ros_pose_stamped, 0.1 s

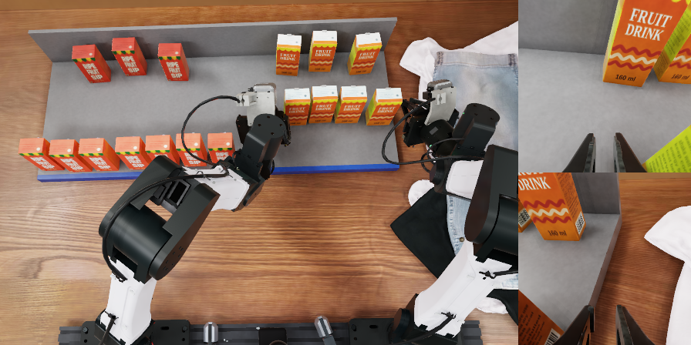R 461 -302 54, 85 31 -42, 27 -95 -16, 12. L 461 -10 65, 91 -16 -39, -10 -98 19, 13. Camera 38 2 901, 31 1 -95, -1 -100 -2
right_pose: {position: {x: 0.4612, y: -0.3024, z: 0.0540}, orientation: {x: -0.840, y: -0.071, z: -0.519, w: 0.141}}
right_gripper: {position: 0.0117}
left_pose: {position: {x: 0.4614, y: -0.0097, z: 0.0654}, orientation: {x: 0.834, y: 0.010, z: 0.541, w: 0.104}}
left_gripper: {position: 0.0133}

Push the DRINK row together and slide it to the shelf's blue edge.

right_pose: {position: {x: 0.4616, y: -0.2986, z: 0.0500}, orientation: {x: -0.842, y: -0.069, z: -0.515, w: 0.146}}
right_gripper: {position: 0.0115}
left_pose: {position: {x: 0.4595, y: -0.0086, z: 0.0515}, orientation: {x: 0.842, y: 0.000, z: 0.530, w: 0.101}}
left_gripper: {position: 0.0122}
